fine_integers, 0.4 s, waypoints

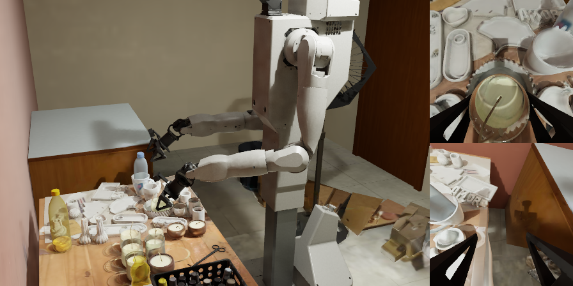R 584 -303 131, 75 -9 -65, 1 -99 15, 89. L 604 46 40, 57 -30 -76, -46 -89 0, 86. Base. Camera 915 1785 958, -29 -89 -34, -95 30 0
58401,-30267,13059,27395,1103,12414,8918,60424,4566,3973,27254,-6685,9993,8606,0,0,0

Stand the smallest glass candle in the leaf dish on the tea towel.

58396,-30262,13052,27396,1102,12413,8909,60570,4259,4885,27156,-6722,10134,9000,-9,0,2
